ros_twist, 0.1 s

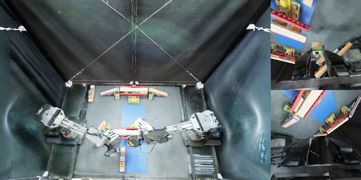R 3 -84 264, 51 -4 -86, 61 72 33, 45. L -44 162 160, 33 0 -95, -44 88 -15, 31. Camera -248 -11 1233, 45 0 -89, 1 -100 1

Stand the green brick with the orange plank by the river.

right_twist: {linear: {x: 0.009, y: 0.001, z: 0.010}, angular: {x: -0.04, y: 0.00, z: 0.04}}
right_gripper: {position: 0.045}
left_twist: {linear: {x: -0.043, y: 0.003, z: -0.121}, angular: {x: 0.37, y: -0.58, z: -0.69}}
left_gripper: {position: 0.000}
